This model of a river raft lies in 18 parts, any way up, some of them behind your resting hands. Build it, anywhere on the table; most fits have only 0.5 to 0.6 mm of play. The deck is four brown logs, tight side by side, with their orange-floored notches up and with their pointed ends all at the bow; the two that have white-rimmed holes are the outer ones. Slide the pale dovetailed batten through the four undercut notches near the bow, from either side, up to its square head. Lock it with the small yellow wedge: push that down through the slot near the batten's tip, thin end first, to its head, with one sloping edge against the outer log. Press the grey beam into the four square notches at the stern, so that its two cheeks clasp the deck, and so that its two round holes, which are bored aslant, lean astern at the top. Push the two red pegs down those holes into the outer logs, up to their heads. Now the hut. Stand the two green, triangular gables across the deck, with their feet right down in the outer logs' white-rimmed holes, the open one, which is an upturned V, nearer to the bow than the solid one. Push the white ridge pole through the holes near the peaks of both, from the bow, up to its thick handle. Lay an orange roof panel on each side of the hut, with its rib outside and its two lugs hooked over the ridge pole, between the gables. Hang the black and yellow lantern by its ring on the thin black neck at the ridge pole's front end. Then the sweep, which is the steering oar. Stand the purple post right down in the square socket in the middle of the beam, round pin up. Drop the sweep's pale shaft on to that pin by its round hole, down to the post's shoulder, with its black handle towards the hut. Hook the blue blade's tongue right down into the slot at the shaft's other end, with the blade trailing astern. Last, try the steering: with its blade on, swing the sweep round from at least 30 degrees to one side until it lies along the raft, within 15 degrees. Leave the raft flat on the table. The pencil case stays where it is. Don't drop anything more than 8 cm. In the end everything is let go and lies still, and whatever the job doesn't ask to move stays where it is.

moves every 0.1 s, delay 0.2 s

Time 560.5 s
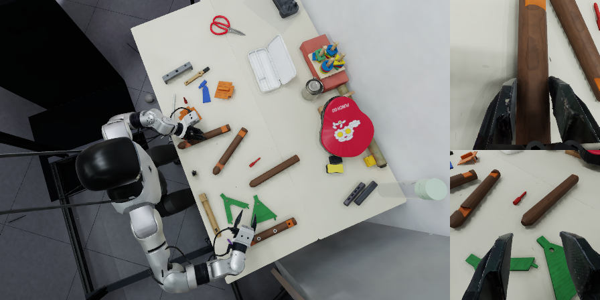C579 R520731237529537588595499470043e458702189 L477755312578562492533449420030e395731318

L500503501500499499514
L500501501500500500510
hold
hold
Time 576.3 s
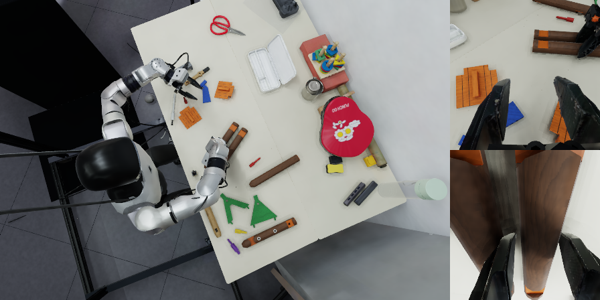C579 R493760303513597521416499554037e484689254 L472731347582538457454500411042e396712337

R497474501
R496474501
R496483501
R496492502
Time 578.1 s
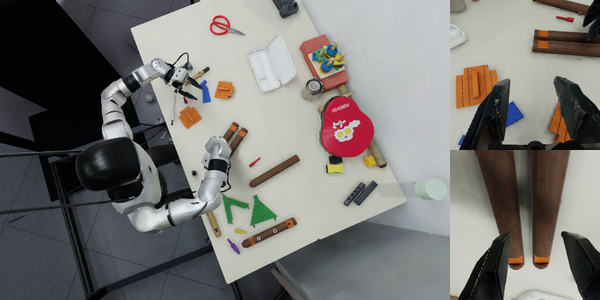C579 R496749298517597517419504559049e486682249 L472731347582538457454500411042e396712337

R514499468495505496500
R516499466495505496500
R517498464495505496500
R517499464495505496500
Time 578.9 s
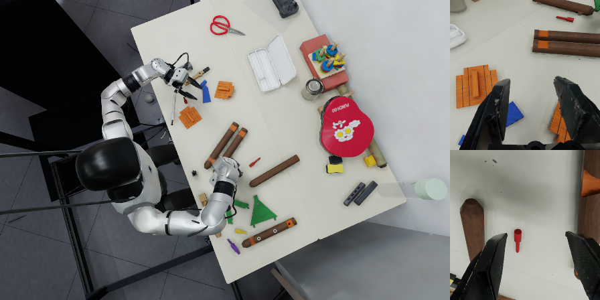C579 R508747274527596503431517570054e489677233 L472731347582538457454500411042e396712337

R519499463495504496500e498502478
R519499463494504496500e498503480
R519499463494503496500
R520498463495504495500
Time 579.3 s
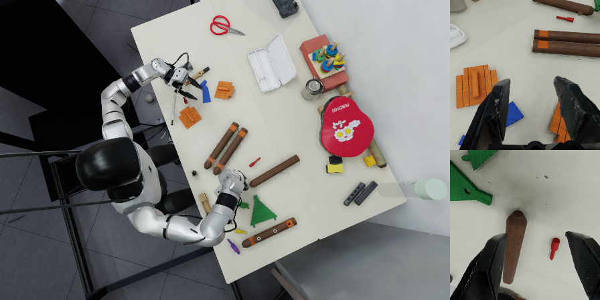C579 R514746261531595496436523573054e488676225 L472731347582538457454500411042e396712337

R519500462495504496500
R519502460494504496500
R520502460494504497500
R520502459494505496500
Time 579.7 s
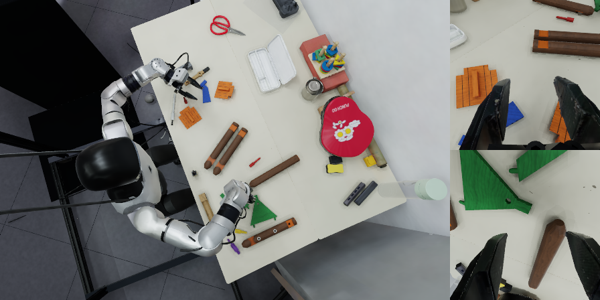C579 R521744249535593491442530576054e487676219 L472731347582538457454500411042e396712337

R521503459493506496500
R520503459493506496500
R520504460493506496500
R519504461493506496500
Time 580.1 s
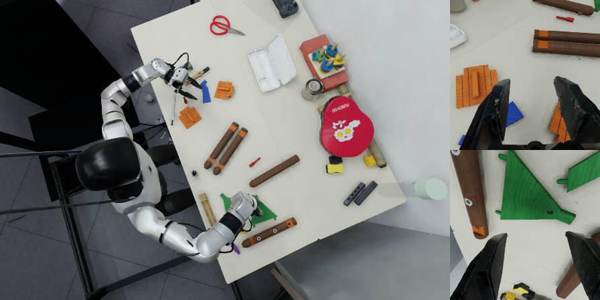C579 R528745237538591484448536578054e485677216 L472731347582538457454500411042e396712337

R516504465493505496500
R514504470493505496500
R509503478495503498500
R508505482495503498500
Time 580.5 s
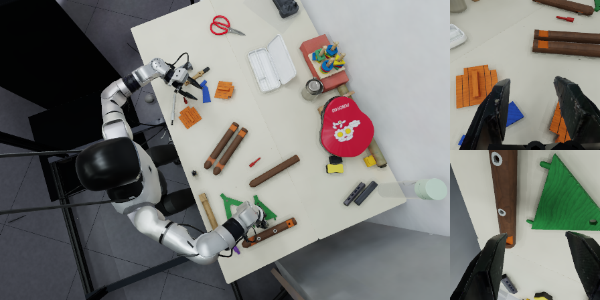C579 R534745227540588477455542579054e485678215 L472731347582538457454500411042e396712337

R507506484496503498500
R507507484495503498500
R507506486496502498500
R506505487496502498500
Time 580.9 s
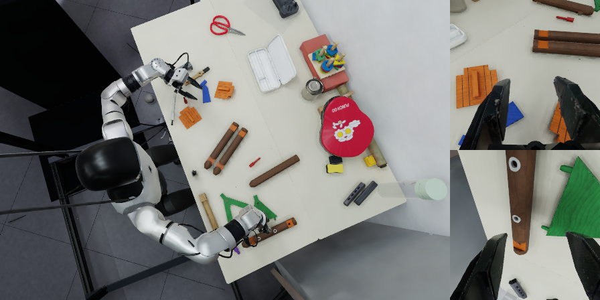C579 R536747223541587473459544580054e486679215 L472731347582538457454500411042e396712337

R505505486496502498500
R505505487495502498500
R505505488495501498500
R504503490496501499500
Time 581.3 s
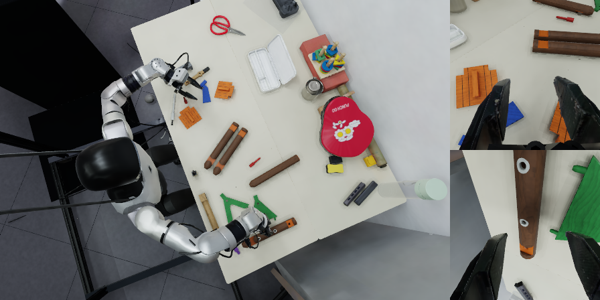C579 R537748221542586471461546580054e486680216 L472731347582538457454500411042e396712337

R502502491497501499500
R501502492
R500502493
R500502493
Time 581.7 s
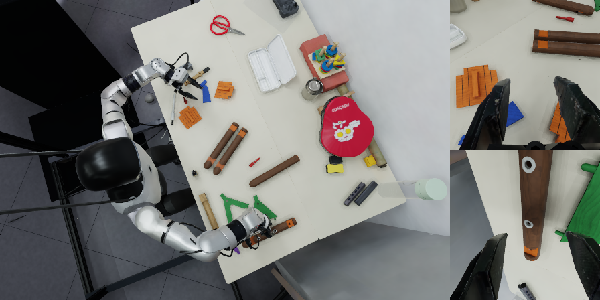C579 R538748220543585469463547580054e486681216 L472731347582538457454500411042e396712337

R500502493
R500502494
R500501496
R500500498
hold
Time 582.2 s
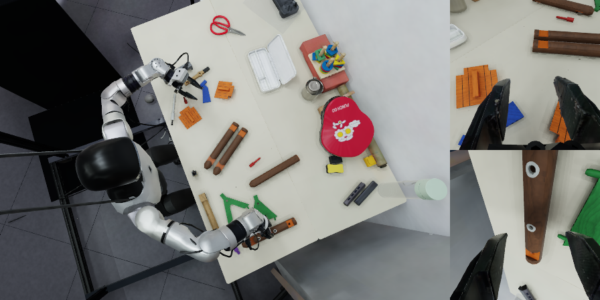C579 R538749218543585468463549579054e486681216 L472731347582538457454500411042e396712337

hold
hold
R503510496499499500495
R505521493499499500495
R508524493
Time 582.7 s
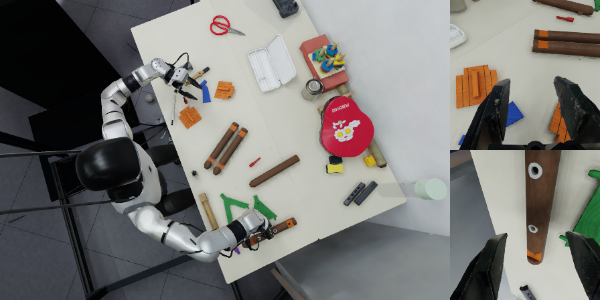C579 R538750218543584467463549578052e486682216 L472731347582538457454500411042e396712337

R509520495
R508514496
R506510496
R504504498500501499467
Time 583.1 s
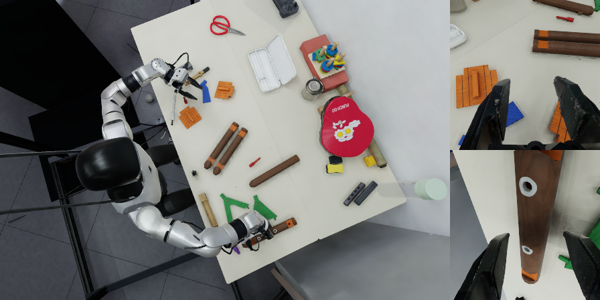C579 R540758216542584467462550578050e487687218 L472731347582538457454500411042e396712337

R502502499500500500468
R500501499500500500480
R500501500500500501488
R500501500500500501488
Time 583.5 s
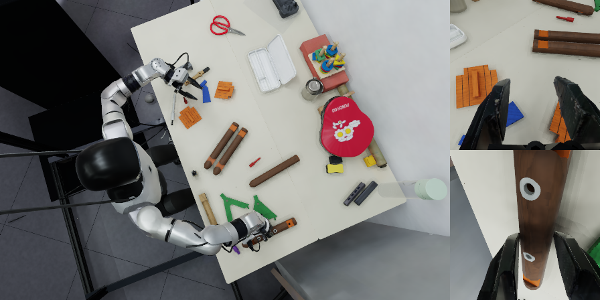C579 R541759215543584467463550578030e488688219 L472731347582538457454500411042e396712337

R499501500500500501488
R499497501
R498493500
R499483501
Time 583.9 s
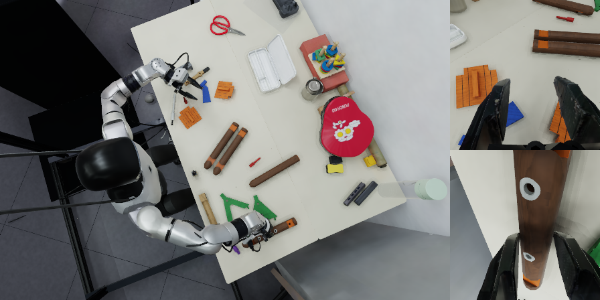C579 R541759215543584467463550578030e488688219 L472731347582538457454500411042e396712337

R501473500
R502478501
R500490500
R500498501
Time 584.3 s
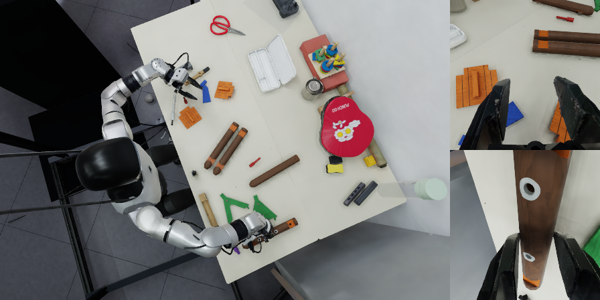C579 R541752215543584467462550578030e487685218 L472731347582538457454500411042e396712337

R501497502
R502497501
R502497501
R502497501
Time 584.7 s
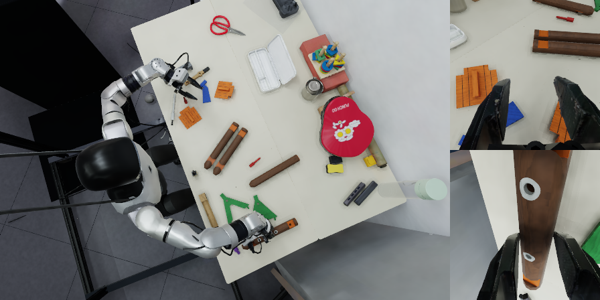C579 R541752215542584466461550578030e487684218 L472731347582538457454500411042e396712337

R502498501
hold
hold
hold
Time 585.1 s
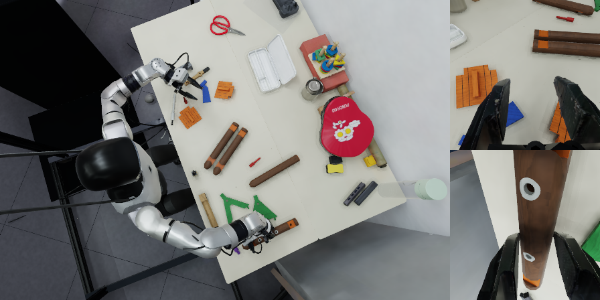C579 R541752215542584466462550578030e487683218 L472731347582538457454500411042e396712337

hold
R496494508500497500490
R491488515500495500490
R483488526500493500490
R478492533500492501490
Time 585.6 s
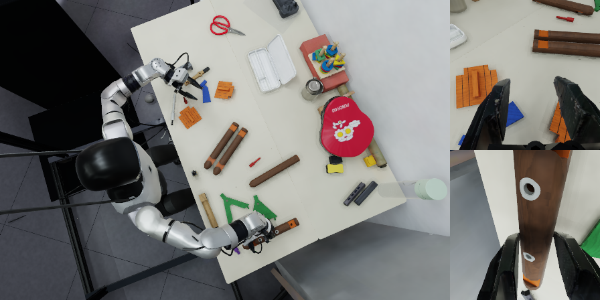C579 R541749217544583467462551577030e487682217 L472731347582538457454500411042e396712337

R477495536501492502490
R477496537501492501490
R476496538501493501490
R475496540501493501490
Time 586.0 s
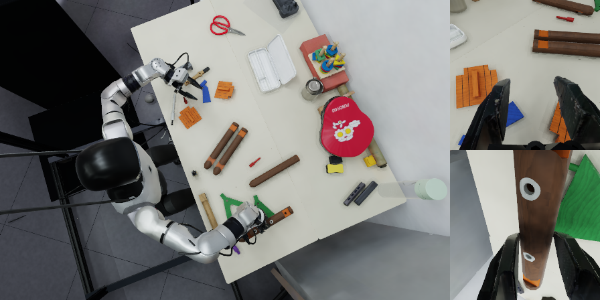C579 R534746227547583471455551573030e486679216 L472731347582538457454500411042e396712337

R483497529501495501490
R483499528501496501490
R481498531501496500490
R476498540502494501490
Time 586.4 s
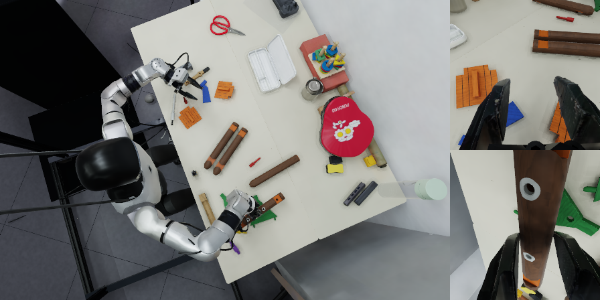C579 R528745236549583473451552570030e486678218 L472731347582538457454500411042e396712337

R483498528502496501490
R483499528501496501490
R481498531501496500490
R476498539501495501490
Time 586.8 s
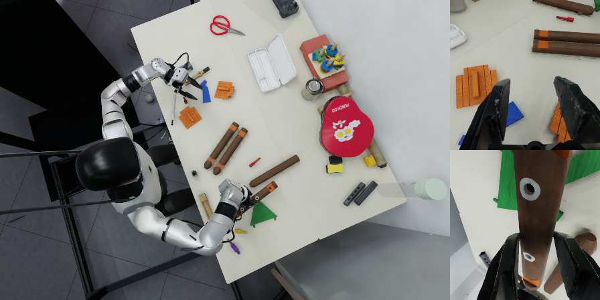C579 R522744246550583475448552568030e488678222 L472731347582538457454500411042e396712337

R483498526502497501490
R482499526502497501490e503506513
R481499529501496501490
R475499539501495501490
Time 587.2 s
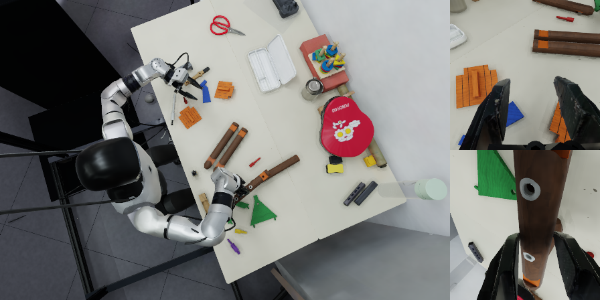C579 R517743256551583478445552566030e489679229 L472731347582538457454500411042e396712337

R482500526501497501490
R483499525502498501490
R482499528501497501490
R476499538501495501490e495495533
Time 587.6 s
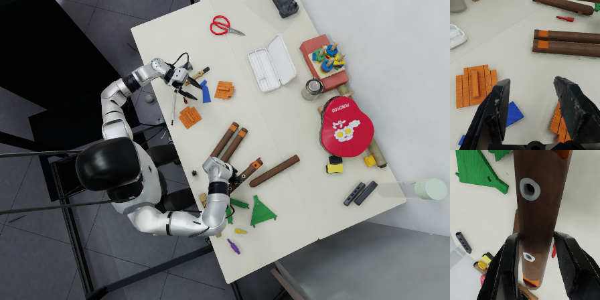C579 R510743266552583480442552563030e489680236 L472731347582538457454500411042e396712337

R484499525501497501490e495491525
R484501523501498501490
R482504524500498502490
R476503535501496502490
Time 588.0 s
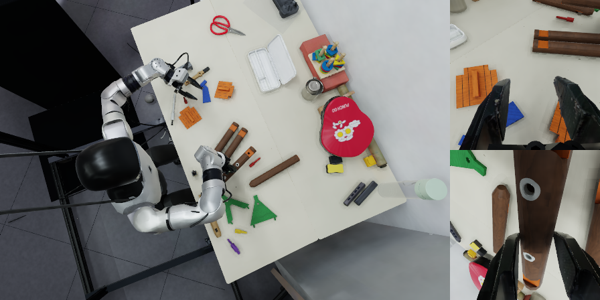C579 R504742276553583483438552560030e487679245 L472731347582538457454500411042e396712337

R485500524
R484500524501498501490e487494524
R482501528501496501490e484494528
R476505535500495501490
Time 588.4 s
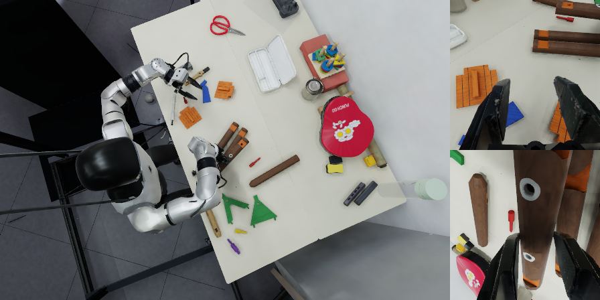C579 R498743286554583486436551557030e483679254 L472731347582538457454500411042e396712337

R485505520
R486505521500497501490
R487504522501496501490
R483505526501495501490
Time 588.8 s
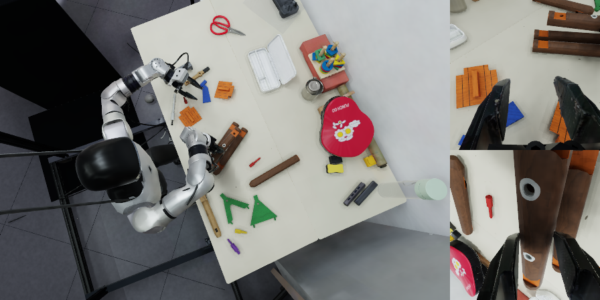C579 R492744296555583489433552553030e477679263 L472731347582538457454500411042e396712337

R487503522501496502490e482502517
R490502516500497502490e485500513
R493506510
R495510506499499501490
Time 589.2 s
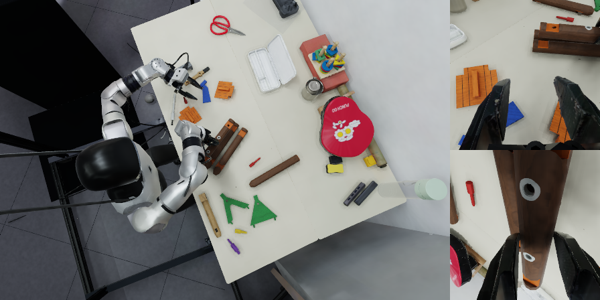C579 R487745304555583493429551549030e472681268 L472731347582538457454500411042e396712337

R495510506
R497509504500498501490
R497509504
R498509504500498500490
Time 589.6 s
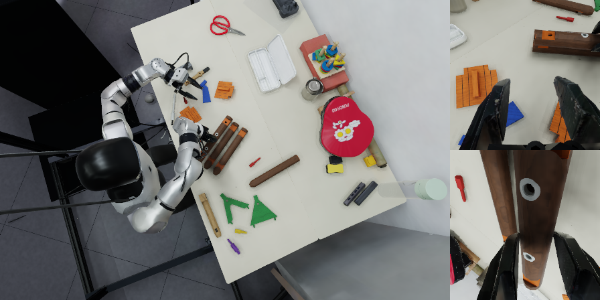C579 R484748307554584493428550548030e469683271 L472731347582538457454500411042e396712337

R497509504500498500490
R499507503
R500505501
R500503500
